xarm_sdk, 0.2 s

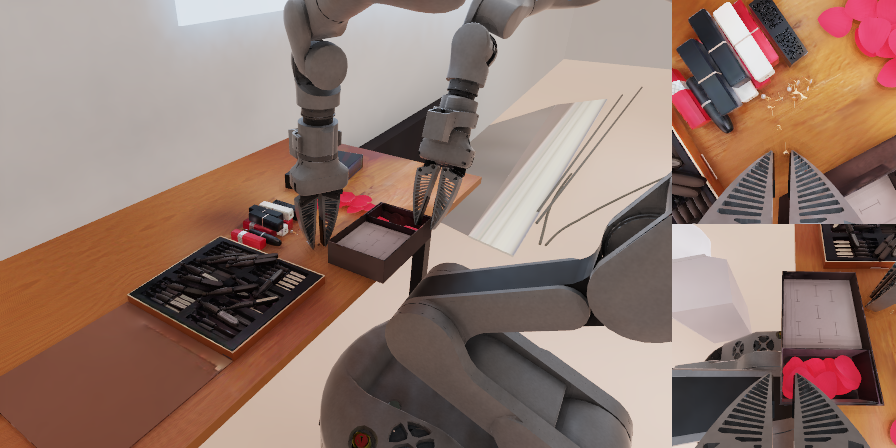R 393 23 49, 2 42 -91, 100 -4 1, 24. L 561 157 20, 3 0 -100, -52 -85 -1, 18. Camera 91 844 516, 46 -74 -49, -85 -53 0
right.set_servo_cartesian([393.3, 22.5, 49.1, 179.6, -24.9, 87.9])
right.set_gripper_position(169)
left.set_servo_cartesian([560.6, 157.0, 20.4, -179.4, -1.3, -31.6])
left.set_gripper_position(126)

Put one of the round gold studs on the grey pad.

right.set_servo_cartesian([393.2, 22.5, 49.2, 179.7, -24.9, 87.8])
right.set_gripper_position(170)
left.set_servo_cartesian([562.7, 151.1, 23.4, -179.8, -2.0, -31.6])
left.set_gripper_position(132)
